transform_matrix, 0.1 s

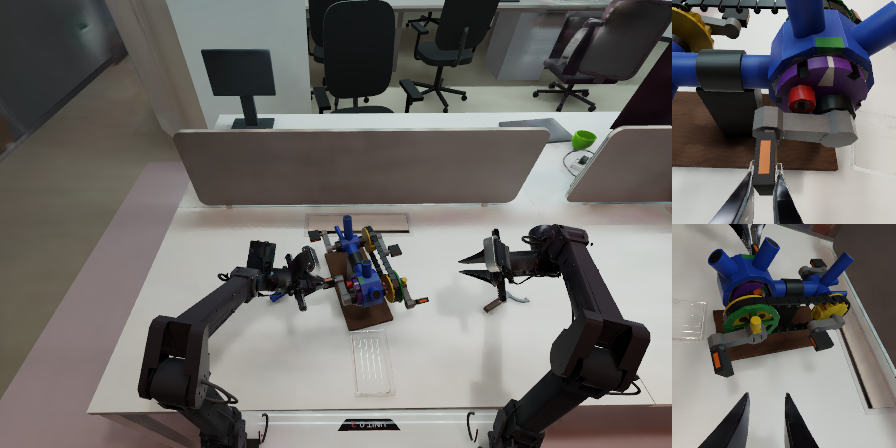R 333 -245 235, 24 86 -45, 94 -10 31, 21. L 344 101 147, 25 -83 -50, -96 -30 2, 11. Camera -120 72 890, 67 0 -74, -1 -100 0
right matrix: -0.222 0.944 0.244 0.333 0.503 -0.104 0.858 -0.245 0.835 0.313 -0.452 0.235; gripper: 0.021
left matrix: 0.163 -0.955 0.247 0.344 -0.476 -0.295 -0.828 0.101 0.864 0.017 -0.503 0.147; gripper: 0.011

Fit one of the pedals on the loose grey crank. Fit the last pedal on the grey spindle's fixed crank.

right matrix: -0.222 0.944 0.244 0.333 0.503 -0.103 0.858 -0.245 0.835 0.313 -0.452 0.235; gripper: 0.022
left matrix: 0.142 -0.960 0.240 0.331 -0.462 -0.278 -0.842 0.096 0.875 0.008 -0.483 0.177; gripper: 0.000
